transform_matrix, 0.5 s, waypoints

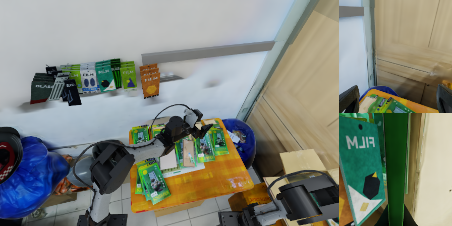R 56 -704 86, 8 -71 -70, 6 -69 72, 8. L 383 -152 246, 50 -87 -2, -86 -50 9, 79. Camera -84 39 869, 63 -3 -77, -2 -100 2
right matrix: 0.995 0.056 0.078 0.056 0.095 -0.694 -0.714 -0.704 0.014 0.718 -0.696 0.086; gripper: 0.008
left matrix: 0.090 -0.861 0.501 0.383 0.025 -0.501 -0.865 -0.152 0.996 0.091 -0.024 0.246; gripper: 0.079

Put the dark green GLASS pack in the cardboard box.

right matrix: 0.995 0.067 0.067 0.053 0.095 -0.706 -0.701 -0.707 0.000 0.705 -0.710 0.059; gripper: 0.002
